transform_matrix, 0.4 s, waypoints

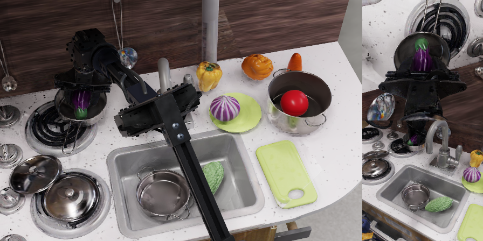R 461 173 111, 13 18 -97, 13 97 20, 32. Camera -276 138 937, 61 -12 -78, -20 -98 0
matrix: -0.983 0.131 0.130 0.461 0.153 0.971 0.183 0.173 -0.103 0.200 -0.974 0.111; gripper: 0.032

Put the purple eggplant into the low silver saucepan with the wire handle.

matrix: -0.982 0.132 0.133 0.463 0.156 0.969 0.190 0.174 -0.104 0.207 -0.973 0.109; gripper: 0.024
